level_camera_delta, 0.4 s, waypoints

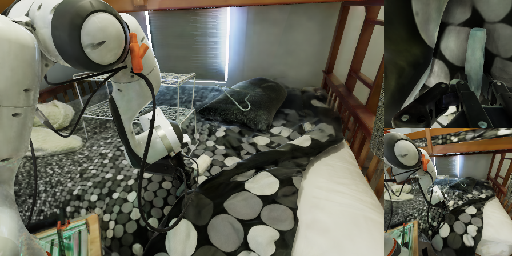R -54 618 657, 30 95 0, -82 26 51, 23. Camera 846, -2 48 88, 100 5 0

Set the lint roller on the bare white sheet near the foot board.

R498463498500500500477
